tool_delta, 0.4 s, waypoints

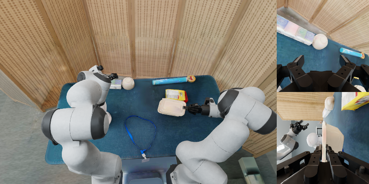R 322 1042 583, -97 14 20, 14 99 -2, 8. L -198 937 757, 35 75 56, 83 -53 18, 85. Camera 1198, -1 82 57, 100 1 0

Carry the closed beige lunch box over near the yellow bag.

R489547498493499500492 L500500500
